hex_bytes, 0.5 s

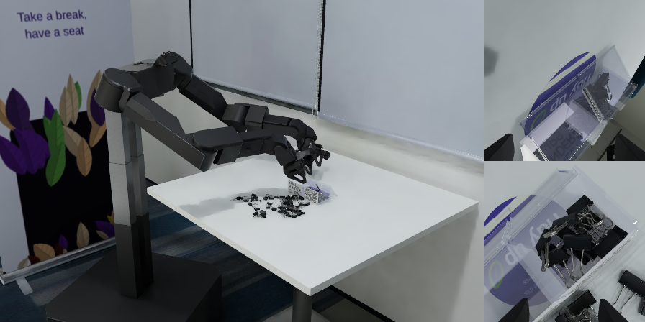R 226 711 1766, 55 81 19, -4 26 -97, 40. L 293 744 1950, 13 56 -82, 50 -75 -44, 60. Camera 802, 0 34 94, 100 0 0

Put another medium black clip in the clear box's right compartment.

50C82465F72E60D6FB96E800800800800800800651
